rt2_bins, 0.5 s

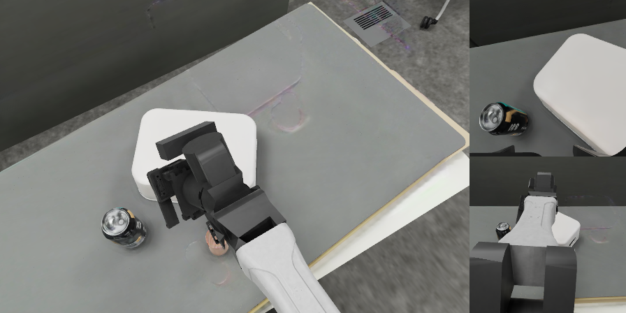R 345 -96 165, 75 -1 -66, -28 -91 -30, 73. Camera 149 -1 759, 25 -34 -91, -81 -58 -1

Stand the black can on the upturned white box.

0 140 176 121 103 139 165 0
